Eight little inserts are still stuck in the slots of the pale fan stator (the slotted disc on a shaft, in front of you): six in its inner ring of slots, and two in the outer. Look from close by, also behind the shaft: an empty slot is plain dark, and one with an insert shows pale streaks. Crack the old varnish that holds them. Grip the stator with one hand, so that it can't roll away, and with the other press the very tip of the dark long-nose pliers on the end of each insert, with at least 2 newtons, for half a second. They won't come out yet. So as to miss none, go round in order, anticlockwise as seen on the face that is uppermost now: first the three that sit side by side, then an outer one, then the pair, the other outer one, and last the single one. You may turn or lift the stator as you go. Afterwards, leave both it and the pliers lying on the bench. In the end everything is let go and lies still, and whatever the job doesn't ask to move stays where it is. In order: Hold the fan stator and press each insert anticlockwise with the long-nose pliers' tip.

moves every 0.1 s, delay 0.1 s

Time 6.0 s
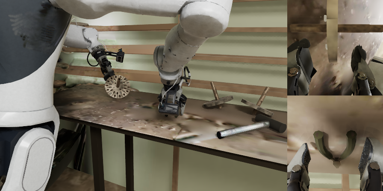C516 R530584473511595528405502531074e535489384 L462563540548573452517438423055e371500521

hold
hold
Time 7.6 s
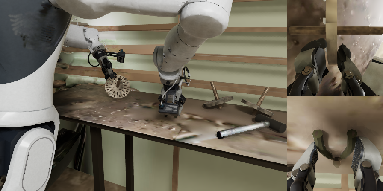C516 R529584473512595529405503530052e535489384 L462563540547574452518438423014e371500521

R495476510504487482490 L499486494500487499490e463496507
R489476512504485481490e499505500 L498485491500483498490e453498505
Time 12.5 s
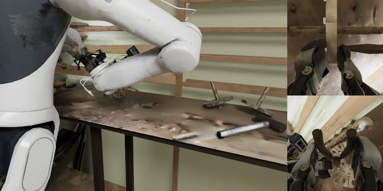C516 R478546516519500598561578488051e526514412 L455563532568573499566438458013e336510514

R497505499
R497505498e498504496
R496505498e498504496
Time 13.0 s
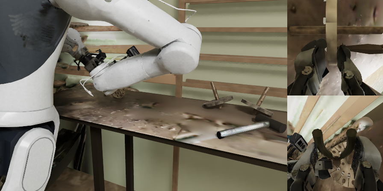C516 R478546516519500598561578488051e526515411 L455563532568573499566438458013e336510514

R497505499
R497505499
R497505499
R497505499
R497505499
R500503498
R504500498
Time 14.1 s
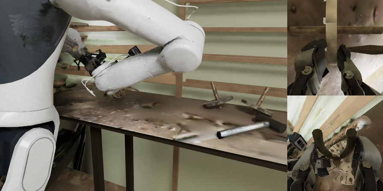C516 R479547514517502598561578488051e528513409 L455563532568573499566438458013e336510514

R500508497
R499507501
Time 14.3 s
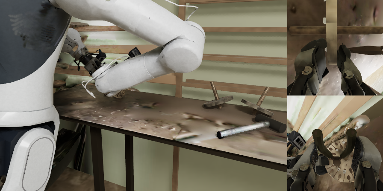C516 R479548513517502598561578488051e527513408 L455563532568573499566438458013e336510514

R495505500
R494505497
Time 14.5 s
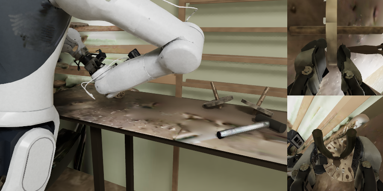C516 R479549513518502598561578488051e527514409 L455563532568573499566438458013e336510514

R495504498e496507496
R496504499e497505495
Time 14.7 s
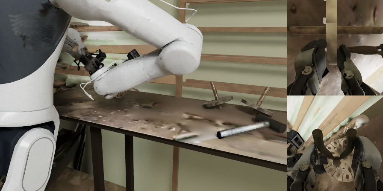C516 R478549513518501598561578488051e526515409 L455563532568573499566438458013e336510514

R497505499
R497505499
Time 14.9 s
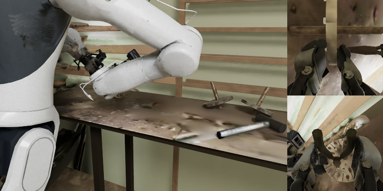C516 R478549513519500598561578488051e526516408 L455563532568573499566438458013e336510514

R497504499
R497504499
R497505499
R497505499
R497504499
R497504499
R497505499
R497505499
R497504499
R500502498
R504499498
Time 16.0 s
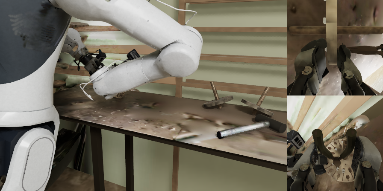C516 R478549513519500598561578488051e526516408 L455563532568573499566438458013e336510514

R508501495
R511502494
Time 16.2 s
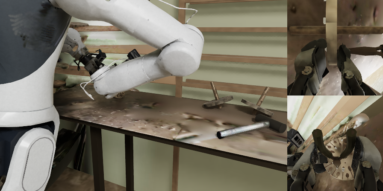C516 R479549512517502598561578488051e527515407 L455563532568573499566438458013e336510514

R508506495
R505509497500501499490
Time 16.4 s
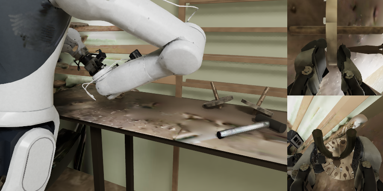C516 R481550511517502598561579488051e527514405 L455563532568573499566438458013e336510514

R502509499
R498506501
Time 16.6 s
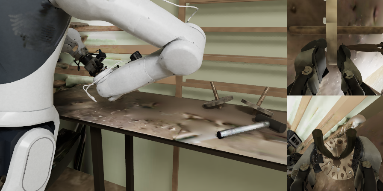C516 R481552511518502598561578488051e527515405 L455563532568573499566438458013e336510514

R495504500
R494505497
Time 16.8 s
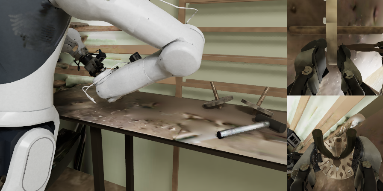C516 R480552511518501598561578488051e526515406 L455563532568573499566438458013e336510514

R496505497
R497505498
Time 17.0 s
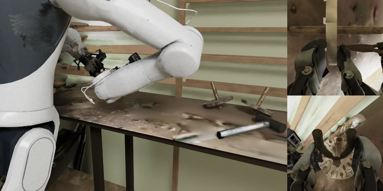C516 R480553511519500598561578488051e526516406 L455563532568573499566438458013e336510514

R497504499
R497504499
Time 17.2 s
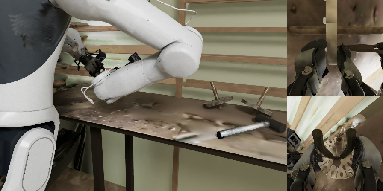C516 R480553511519500598561578488051e526516406 L455563532568573499566438458013e336510514

R497504499
R497504499
R497505499e499503496
R497505499e499503496
R498505499
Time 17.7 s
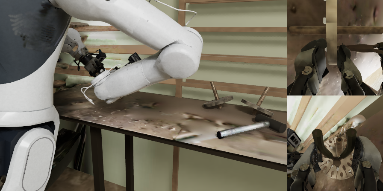C516 R480552511519500598561578488051e526517406 L455563532568573499566438458013e336510514

R497505499
R497505499
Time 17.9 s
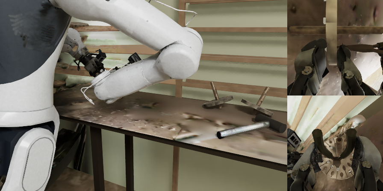C516 R480552511519500598561578488051e525517406 L455563532568573499566438458013e336510514

R497505499
R497504499
R501502498
R504499498
R510504495
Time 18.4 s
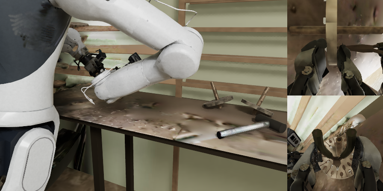C516 R480553510518501598561578488051e526516405 L455563532568573499566438458013e336510514

R516508492
R516516492
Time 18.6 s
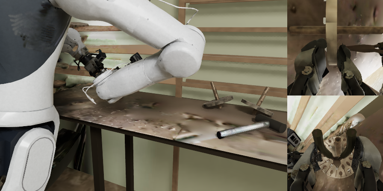C516 R483554509518501598561579488051e527515403 L455563532568573499566438458013e336510514

R512519493
R505514497
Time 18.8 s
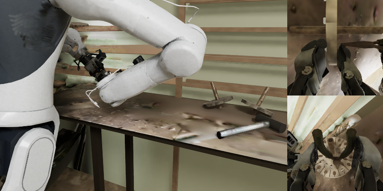C516 R484556508518501598561578488051e527515402 L455563532568573499566438458013e336510514

R500508500
R495505500
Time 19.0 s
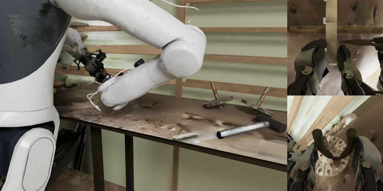C516 R485559508518502598561578488051e526516403 L455563532568573499566438458013e336510514

R494505498
R496504498
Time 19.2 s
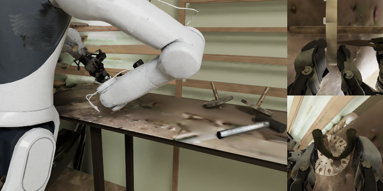C516 R484559508518501598561578488051e526516403 L455563532568573499566438458013e336510514

R497504498
R497504499
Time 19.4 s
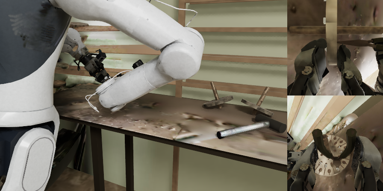C516 R484559508519500598561578488051e526517403 L455563532568573499566438458013e336510514

R497504499
R497504499
R497504498
R497504498
R497504499
R497504499
R497504499
R497504499
R497504499
R497504498
R500501498
R504499498
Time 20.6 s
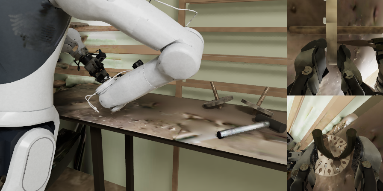C516 R484559508519500598561578488051e526517403 L455563532568573499566438458013e336510514

R510497503
R515495509
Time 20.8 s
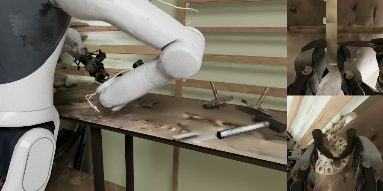C516 R484559507518502598561578487051e526516403 L455563532568573499566438458013e336510514

R519494517
R519496522
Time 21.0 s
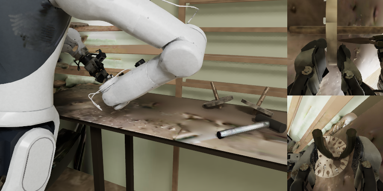C516 R488559510517503598561578487051e527515403 L455563532568573499566438458013e336510514

R516497522
R512498520
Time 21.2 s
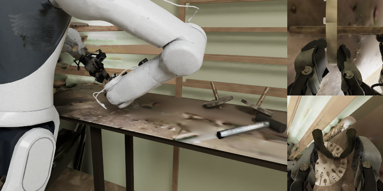C516 R490559515518503598561578487051e527514405 L455563532568573499566438458013e336510514

R506500513
R501500507
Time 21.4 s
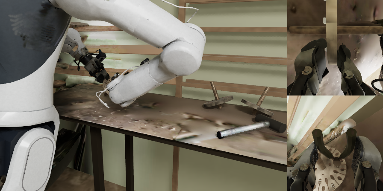C516 R491560518518502598561578487051e527515406 L455563532568573499566438458013e336510514

R497501501
R495503498e495508498
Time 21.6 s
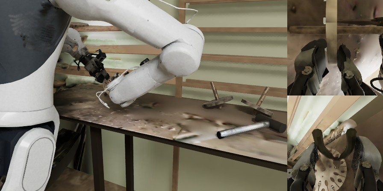C516 R491560518518502598561578487051e526515407 L455563532568573499566438458013e336510514

R495503499e496507497
R496503499
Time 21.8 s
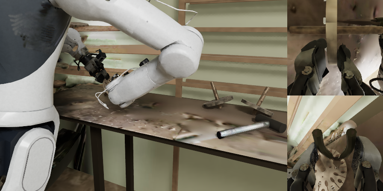C516 R491559518519501598562578488051e526516407 L455563532568573499566438458013e336510514

R496503500
R496503500
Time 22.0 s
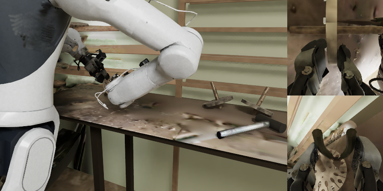C516 R491559518519501598562578487051e525517406 L455563532568573499566438458013e336510514

R496503500
R496503499
R496503499
R496503499
R496503499
R496503499
R496503499
R496503499
R496503499
R500500499
R503498498
R506494502
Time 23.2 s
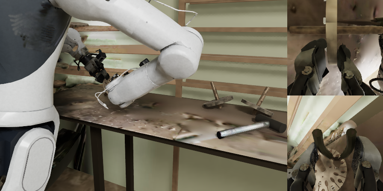C516 R491559518518502598561578487051e526516406 L455563532568573499566438458013e336510514

R509491506
R509491510
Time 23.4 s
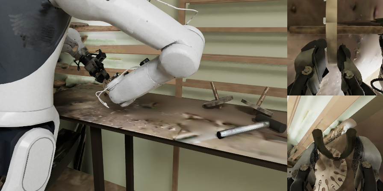C516 R491559518518502598561578487051e526516406 L455563532568573499566438458013e336510514

R506493512502502499490
R502498510
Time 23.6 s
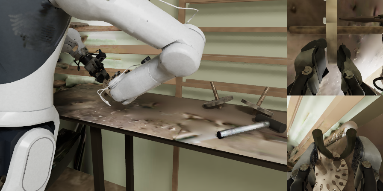C516 R492558520518502598561578487051e526515406 L455563532568573499566438458013e336510514

R500500506
R498502501
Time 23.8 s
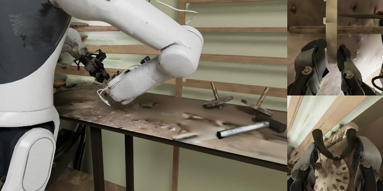C516 R492558522519501598561578488051e525516408 L455563532568573499566438458013e336510514

R495503499
R495503499
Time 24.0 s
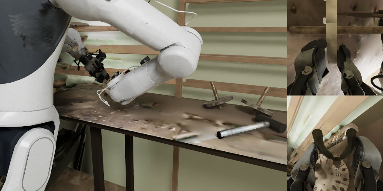C516 R492558522520500598562578488051e525517408 L455563532568573499566438458013e336510514

R496503499
R496503499
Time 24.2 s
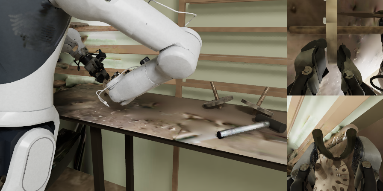C516 R492558522520500598562578488051e525517409 L455563532568573499566438458013e336510514

R496503499
R496503499
R496503499
R496503499
R496503499
R496503499
R496503499
R496503499
R496503499
R496503499
R500500499
R503498498
